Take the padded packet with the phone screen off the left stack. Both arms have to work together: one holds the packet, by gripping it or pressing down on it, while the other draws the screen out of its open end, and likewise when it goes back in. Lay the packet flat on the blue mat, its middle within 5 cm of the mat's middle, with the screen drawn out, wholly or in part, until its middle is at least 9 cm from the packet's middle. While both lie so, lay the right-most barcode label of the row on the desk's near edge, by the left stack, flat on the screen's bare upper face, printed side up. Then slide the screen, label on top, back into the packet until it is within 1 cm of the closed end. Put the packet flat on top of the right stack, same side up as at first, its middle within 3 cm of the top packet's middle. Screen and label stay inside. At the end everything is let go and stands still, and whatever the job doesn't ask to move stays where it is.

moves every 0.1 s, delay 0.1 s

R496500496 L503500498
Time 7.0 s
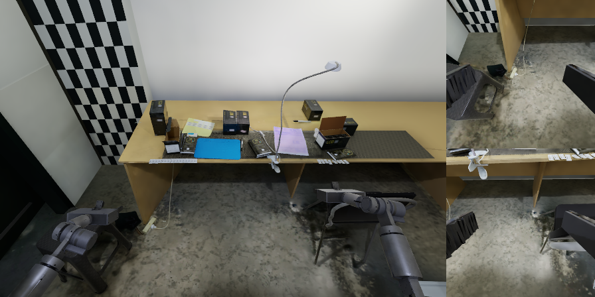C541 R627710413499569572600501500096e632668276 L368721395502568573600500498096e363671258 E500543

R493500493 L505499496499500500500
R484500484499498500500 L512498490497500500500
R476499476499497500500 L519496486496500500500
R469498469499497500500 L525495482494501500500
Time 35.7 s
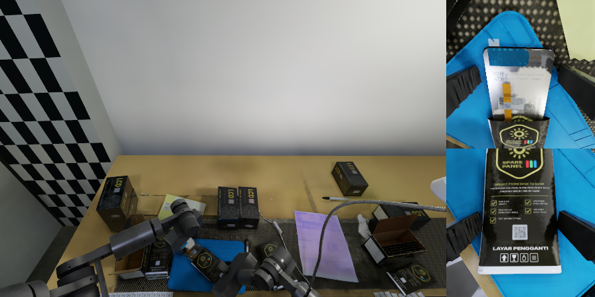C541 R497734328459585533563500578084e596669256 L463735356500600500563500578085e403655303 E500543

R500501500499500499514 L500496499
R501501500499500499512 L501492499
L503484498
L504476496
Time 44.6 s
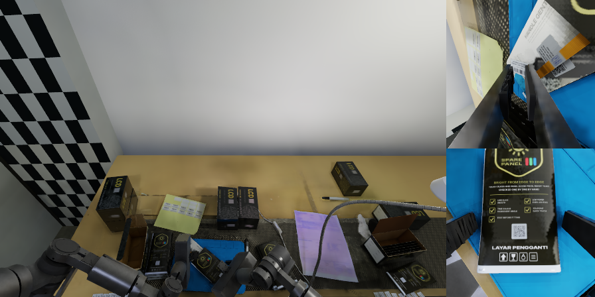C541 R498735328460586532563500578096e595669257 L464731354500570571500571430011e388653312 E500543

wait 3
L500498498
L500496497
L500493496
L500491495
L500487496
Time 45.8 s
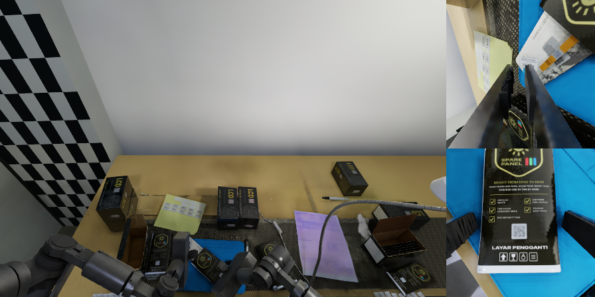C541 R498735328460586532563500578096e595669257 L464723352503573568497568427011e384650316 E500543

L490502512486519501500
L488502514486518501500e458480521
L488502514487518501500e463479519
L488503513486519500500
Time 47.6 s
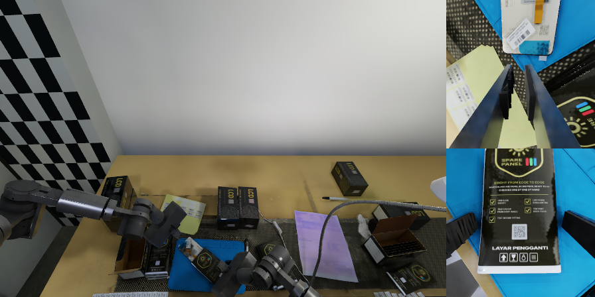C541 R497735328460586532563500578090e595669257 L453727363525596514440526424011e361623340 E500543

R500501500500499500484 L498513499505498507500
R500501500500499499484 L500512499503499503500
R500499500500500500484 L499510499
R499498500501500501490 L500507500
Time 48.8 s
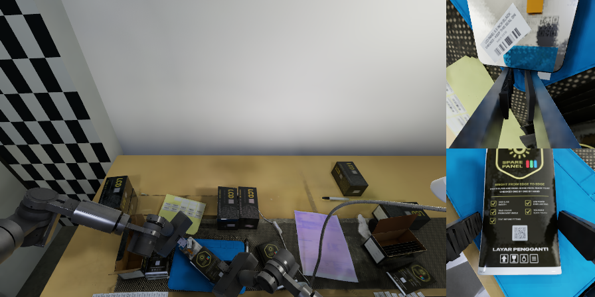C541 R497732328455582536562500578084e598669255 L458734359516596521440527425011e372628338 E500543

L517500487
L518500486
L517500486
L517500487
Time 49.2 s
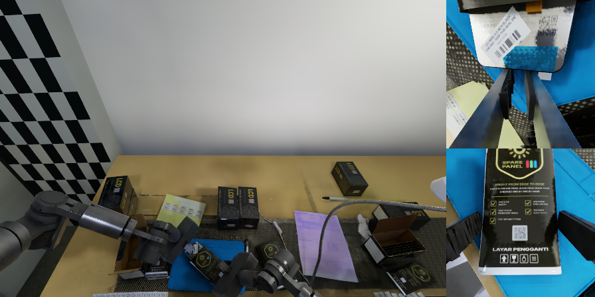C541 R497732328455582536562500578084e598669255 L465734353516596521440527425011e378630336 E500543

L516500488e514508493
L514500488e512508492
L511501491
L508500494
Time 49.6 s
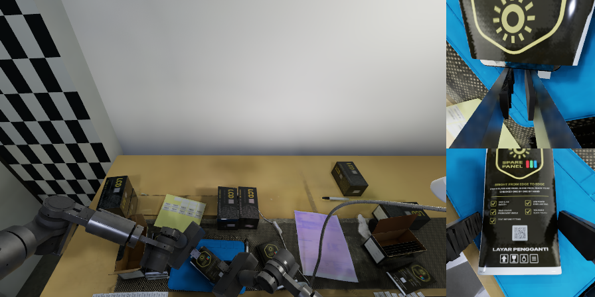C541 R497732328455582536562500578084e598669255 L472734348516596521440527425011e383633334 E500543

L505500496
L504500497
L502500498
L502500499
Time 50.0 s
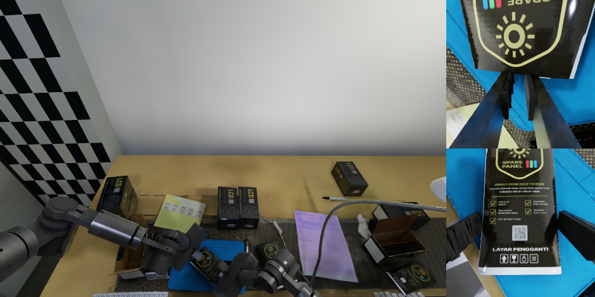C541 R497732328455582536562500578084e598669255 L473734347516596521440526425011e385633334 E500543

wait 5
L499500500
L498499501
L495496504
L492493506
R500498500500500501490 L490488508
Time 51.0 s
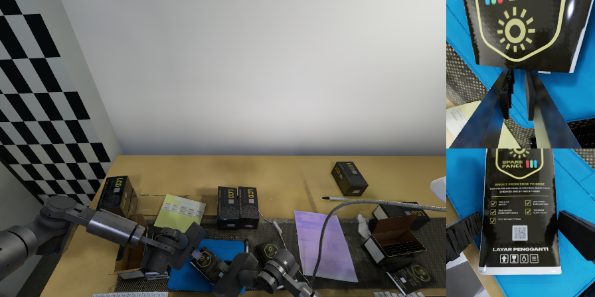C541 R497732328455582536562500578084e598669254 L472733348516596521440527425011e384632335 E500543

R500497500 L490483508
R502496500501501501490 L491475508500499500540
R503493501502502502490 L491469508500500500540
R508491501501506502490 L493470507500500500540
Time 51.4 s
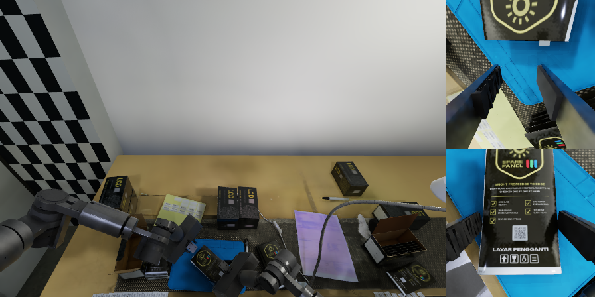C541 R497730328454581537563500578084e599669253 L468724351516596521440526424044e378628338 E500543

R512490500501509501490 L494472506500500500540
R515489499501512501490 L496479504500500500524e492496503
R518488500500515501490 L497486504500500500508e494500500
R521488500500518500490 L499493501
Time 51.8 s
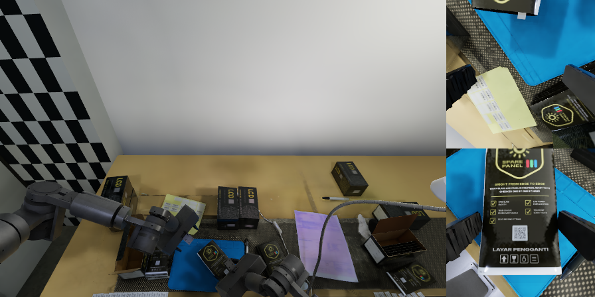C541 R503725329459579546575500566084e599669245 L465713353516597521440526424095e375624341 E500543

R523488500500519500490 L499497501
R523490499500519501490
R524493500500520501490
R525497500500520500490
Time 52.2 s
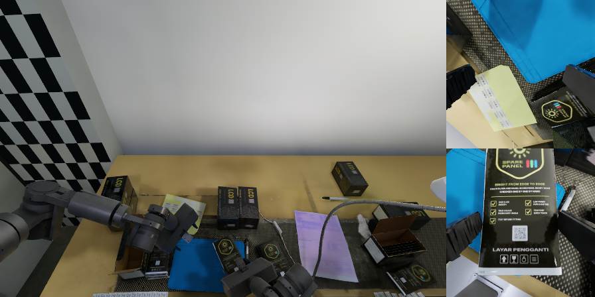C541 R514720330475579556591500541084e594665232 L465712353516597521440526424096e374624341 E500543

R526499500500519500490
R526500499499519501490e495496492
R526501500499520500490e496498498
R525500502500518500490
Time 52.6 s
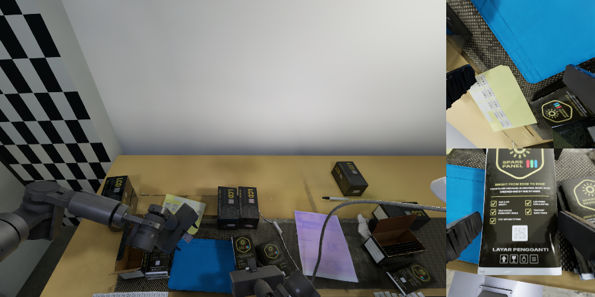C541 R527719330493579561599501510084e589661226 L465712353516597521440526424096e374624341 E500543

R523500501500517500490
R525501500500518500490
R524501500500519501490e498503508
R523502500499518500490e501506515
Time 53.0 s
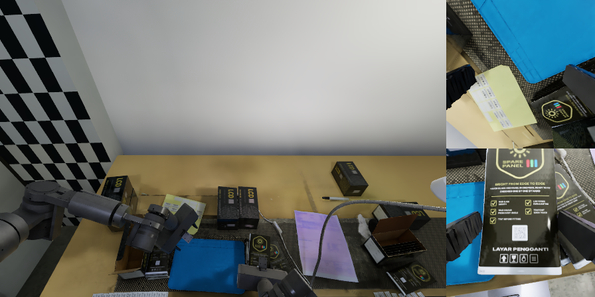C541 R538720330511579560598501481084e585659225 L465712353516597521440526424096e374624341 E500543

R522502503499515500490
R518504502498513501490
R515504501498512501490
R512504500498510501490e504507515
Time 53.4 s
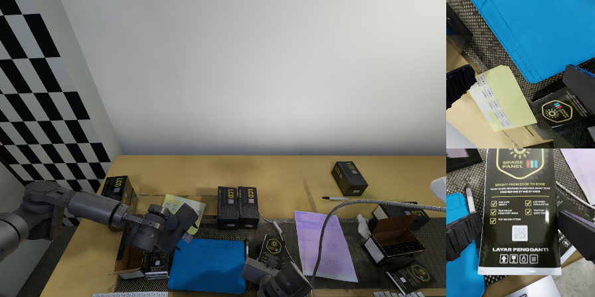C541 R547721331524581554591501459084e584660229 L465712353516597521440526424096e374624341 E500543

R510504500498508501490e509509518
R508502503500505500490
R504502501500503500490
R502501500
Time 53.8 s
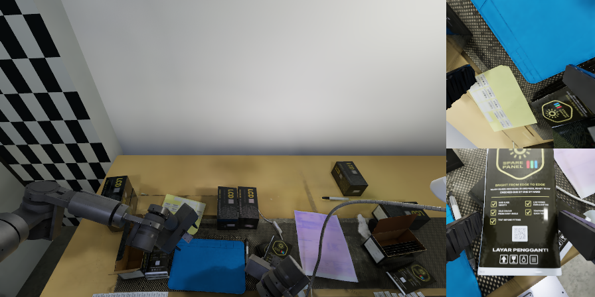C541 R551722331529582550586501449084e585662234 L465712353516597521440526424096e374624341 E500543

Re504504506
Re505504506
hold
hold
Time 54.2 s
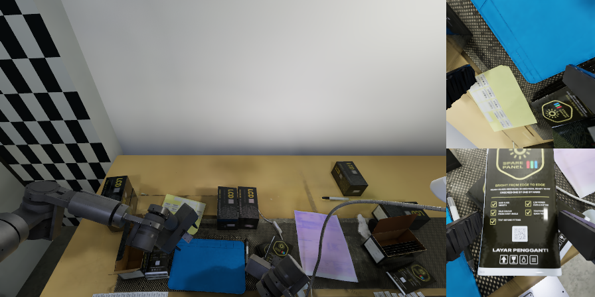C541 R552722331529582549586501448084e586663235 L465712353516597521440526424096e374624341 E500543

hold
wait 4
R500501500
R500502500499500501490
R500504500498500502490
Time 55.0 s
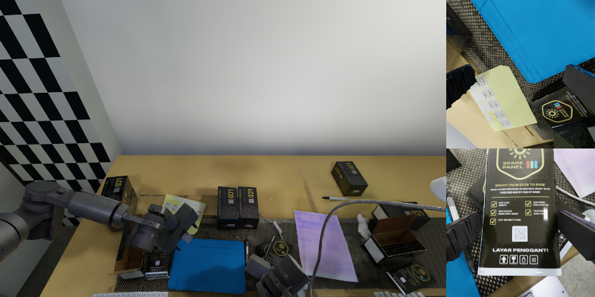C541 R552723331529582549586501448084e586663236 L465712353516597521440526424096e374624341 E500543

R501506499498500502490e510506509
R501506499e512507510
R501505501499500501490
R501504500
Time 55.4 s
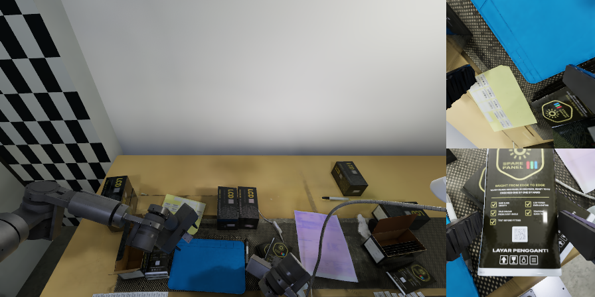C541 R552725330527584547585502448084e589664238 L465712353516597521440526424096e374624341 E500543

R501502500
R500501500500499501514
R500500500500500501513e505503504
Re503502505
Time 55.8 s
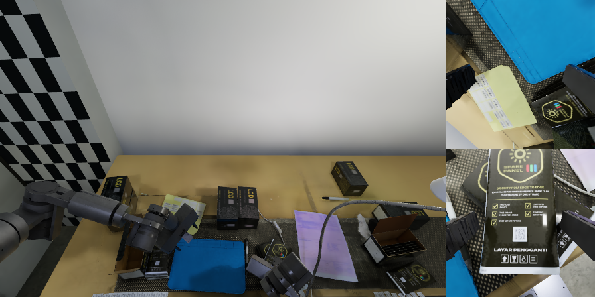C541 R552726330525585546585503448094e590665238 L465712353516597521440526424096e374624341 E500543

hold
hold
hold
hold
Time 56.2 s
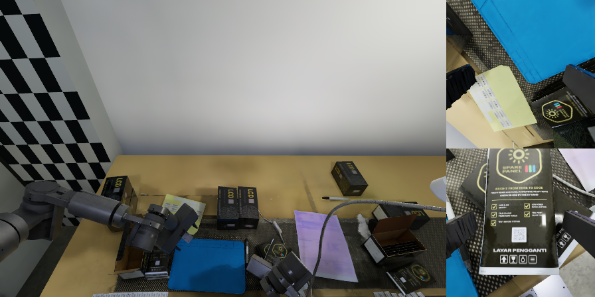C541 R552726330526585546585503448096e590665239 L465712353516597521440526424096e374624341 E500543

hold
R500499500
R500497500
R500491500
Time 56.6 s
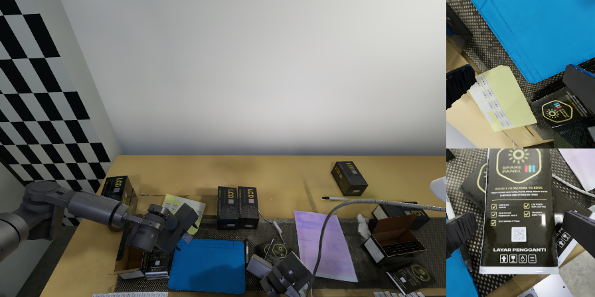C541 R552725330526585546585503448096e590665239 L465712353516597521440526424096e374624341 E500543

R500486500
R497483499e500501506
R494482498e498501508
R488479498
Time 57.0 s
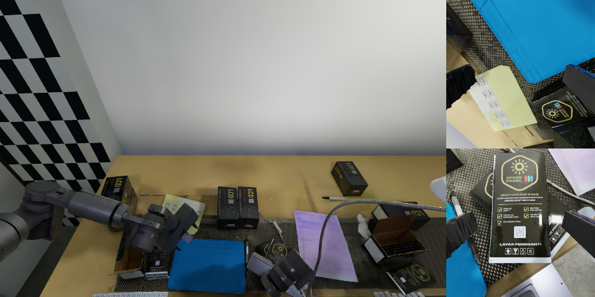C541 R551719330526585546585502448096e589665240 L465712353516597521440526424096e374624341 E500543

R483476495
R481475494
R480475494e487497511
R485482496e494500514
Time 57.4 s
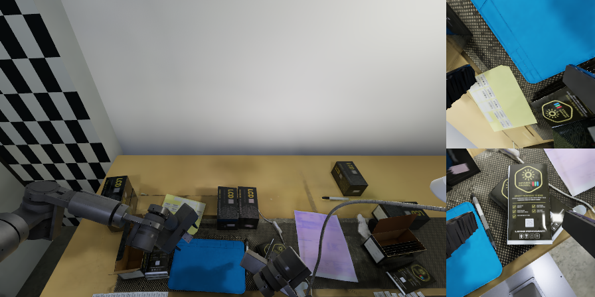C541 R544709327526585546585502448096e584663241 L465712353516597521440526424096e374624341 E500543

R491489500
R496495499
hold
hold
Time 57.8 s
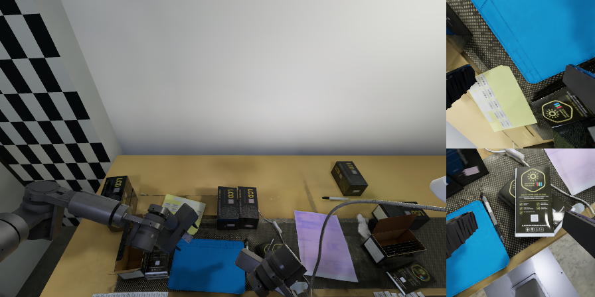C541 R541704327526585546585503448096e582663244 L465712353516597521440526424096e374624341 E500543

hold
hold
hold
hold
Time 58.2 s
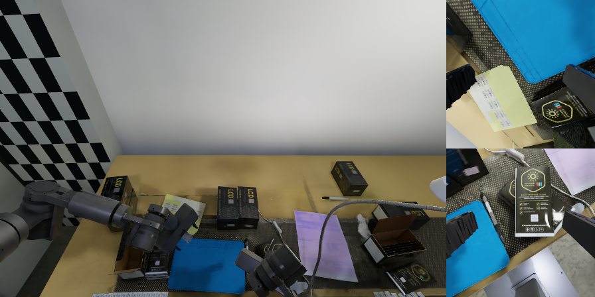C541 R541704327526585546585503448096e582663244 L465712353516597521440526424096e374624341 E500543

hold
hold
hold
hold
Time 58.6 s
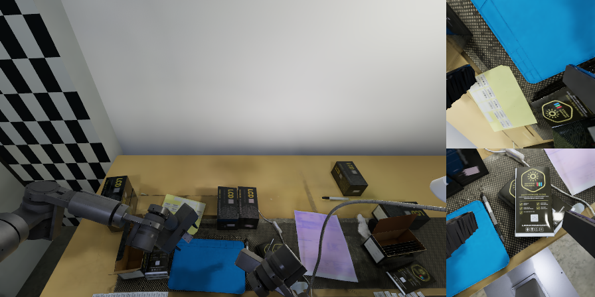C541 R541704327526585546585503448096e582663244 L465712353516597521440526424096e374624341 E500543

hold
hold
hold
hold
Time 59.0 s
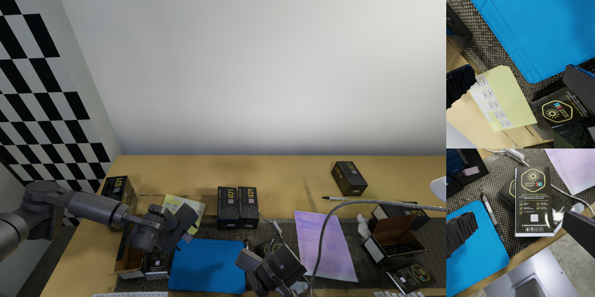C541 R541704327526585546585503448096e582663244 L465712353516597521440526424096e374624341 E500543

done
